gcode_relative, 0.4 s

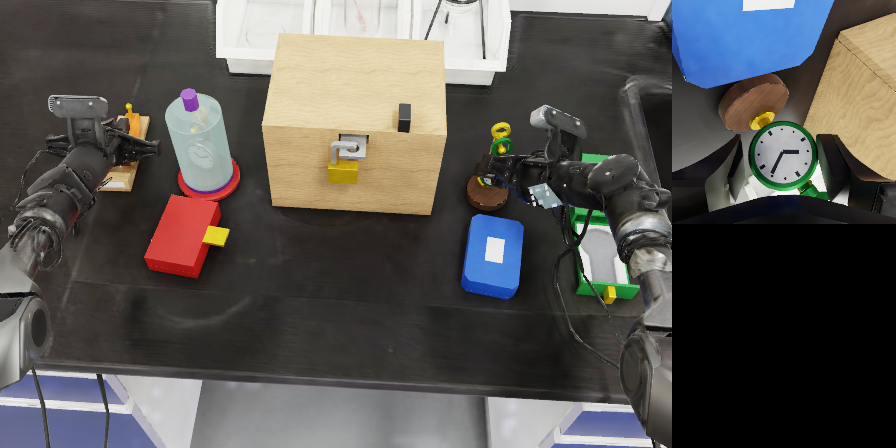R 633 -210 62, 60 47 -65, -9 84 53, 51. L 705 374 49, 92 0 -40, 0 100 0, 0. Camera 17 -17 816, 56 4 -82, 7 -100 0

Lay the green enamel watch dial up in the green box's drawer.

T1 G91 G1 X-1.9 Y1.3 Z-1.0 A0.0 B0.0 C0.0 S41.5
